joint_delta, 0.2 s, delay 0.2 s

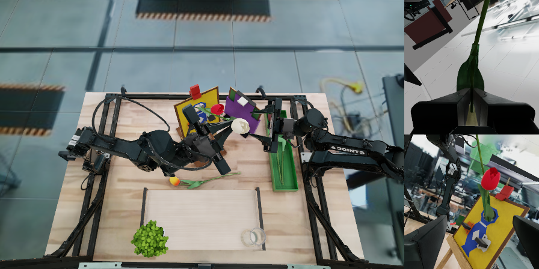R joints -29 50 16 48 -30 -17, 76 -158 300, -1 98 22, 91 -8 41, 69. L joints -15 109 112 12 -45 46, -35 -63 510, 48 -85 22, 66 52 54, 4. Camera -311 7 1040, 42 1 -91, 1 -100 0

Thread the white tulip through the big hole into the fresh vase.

R500500500500500500501 L520463414542511483496
